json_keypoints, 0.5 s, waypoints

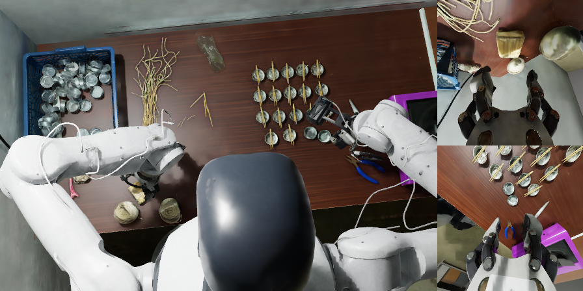R 326 -311 138, 17 20 -97, 77 -64 0, 46. L 241 236 88, -24 34 -91, -82 -58 0, 71. Camera 75 36 1562, 17 -2 -99, -11 -99 0
{"right": {"points": [306.2, -334.9, 254.3, 300.5, -289.6, 138.5, 351.5, -332.2, 138.4]}, "left": {"points": [270.2, 195.3, 197.4, 203.9, 209.4, 88.4, 278.1, 262.1, 88.1]}}

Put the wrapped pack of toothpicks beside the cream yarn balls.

{"right": {"points": [306.1, -334.7, 254.2, 300.5, -289.7, 138.3, 351.3, -332.1, 138.3]}, "left": {"points": [277.4, 194.6, 245.1, 211.7, 208.3, 135.6, 286.1, 261.0, 135.6]}}
